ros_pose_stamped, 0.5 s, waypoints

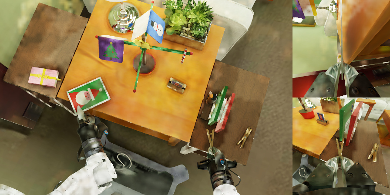R 394 -277 47, 64 29 -71, 42 -91 0, 9. L 336 295 34, 69 70 -20, -15 -14 -98, 3. Camera 224 -60 1336, 20 9 -98, 39 -92 0
right_pose: {position: {x: 0.3945, y: -0.2765, z: 0.0471}, orientation: {x: -0.903, y: -0.198, z: -0.373, w: 0.081}}
right_gripper: {position: 0.0085}
left_pose: {position: {x: 0.3363, y: 0.2949, z: 0.0339}, orientation: {x: -0.716, y: 0.297, z: -0.237, w: 0.586}}
left_gripper: {position: 0.0031}

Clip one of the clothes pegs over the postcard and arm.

right_pose: {position: {x: 0.3937, y: -0.2747, z: 0.0471}, orientation: {x: -0.901, y: -0.204, z: -0.374, w: 0.081}}
right_gripper: {position: 0.0000}
left_pose: {position: {x: 0.3450, y: 0.2899, z: 0.0519}, orientation: {x: -0.690, y: 0.324, z: -0.268, w: 0.589}}
left_gripper: {position: 0.0000}
